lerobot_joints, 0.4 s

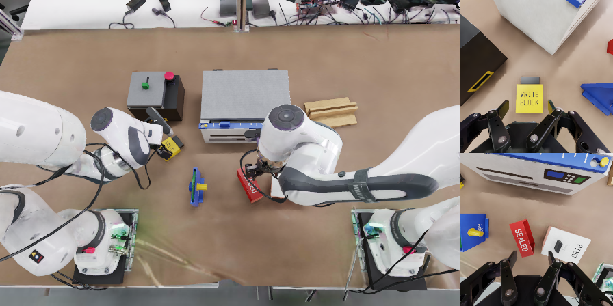R joints 32 2 36 -136 6 136 53, 165 -66 165, -12 2 -99, 16 -99 -4, 71. L joints -38 3 -5 -162 -67 179 71, 316 320 59, 15 -18 -97, -77 -64 0, 85. Camera -14 35 938, 32 2 -95, 0 -100 -2
{"right_j1.pos": 32.2, "right_j2.pos": 1.8, "right_j3.pos": 35.6, "right_j4.pos": -136.2, "right_j5.pos": 6.0, "right_j6.pos": 136.5, "right_j7.pos": 53.4, "right_grip.pos": 84, "left_j1.pos": -38.2, "left_j2.pos": 2.8, "left_j3.pos": -5.5, "left_j4.pos": -162.2, "left_j5.pos": -66.7, "left_j6.pos": 178.6, "left_j7.pos": 71.3, "left_grip.pos": 100}

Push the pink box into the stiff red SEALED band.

{"right_j1.pos": 34.4, "right_j2.pos": 18.4, "right_j3.pos": 33.2, "right_j4.pos": -119.9, "right_j5.pos": -3.7, "right_j6.pos": 129.1, "right_j7.pos": 49.4, "right_grip.pos": 85, "left_j1.pos": -38.2, "left_j2.pos": 2.8, "left_j3.pos": -5.5, "left_j4.pos": -162.2, "left_j5.pos": -66.7, "left_j6.pos": 178.6, "left_j7.pos": 71.3, "left_grip.pos": 100}
